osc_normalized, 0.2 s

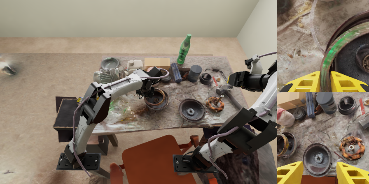R 299 -439 290, 59 27 -76, -1 -94 -35, 41. L 373 -45 74, 33 -3 -94, -33 -94 -9, 11. Camera -128 -23 835, 56 2 -83, 2 -100 -1

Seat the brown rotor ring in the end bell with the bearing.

[0.000, 0.000, 0.000, 0.000, 0.000, 0.000, 0.11, 0.000, 0.005, -0.007, 0.005, 0.006, -0.004, 1.00]
